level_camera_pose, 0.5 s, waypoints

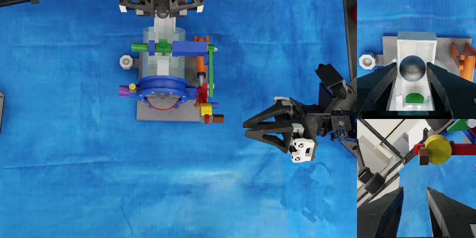R 152 646 121, -100 -1 -2, -2 68 73, 19. L -16 650 360, 0 98 18, 100 0 1, 24. Camera 809, 2 98 21, 100 -2 0
R538662280400499498498568573019 L496663340500598518600500501024

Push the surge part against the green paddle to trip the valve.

R538661280400499497498569573018 L497666341501598520600499499000
